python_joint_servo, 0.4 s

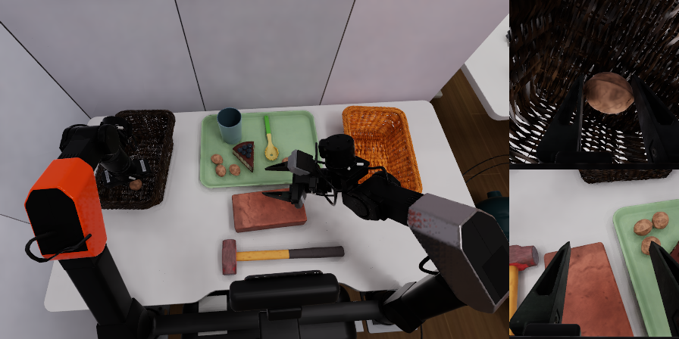R joints 31 102 -59 -12 45 -25, 293 -22 170, 18 94 -30, 98 -19 0, 60. L joints 4 121 -100 63 6 -19, 367 356 45, 5 12 -99, 32 -94 -10, 36. Camera 50 29 766, 42 -3 -91, -7 -100 0
right.servo_j([0.550, 1.776, -1.038, -0.201, 0.781, -0.432])
right.gripper.move(0.060)
left.servo_j([0.062, 2.119, -1.751, 1.091, 0.106, -0.325])
left.gripper.move(0.036)

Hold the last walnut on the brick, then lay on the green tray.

left.servo_j([0.034, 1.972, -1.979, 1.287, -0.037, -0.274])
left.gripper.move(0.000)
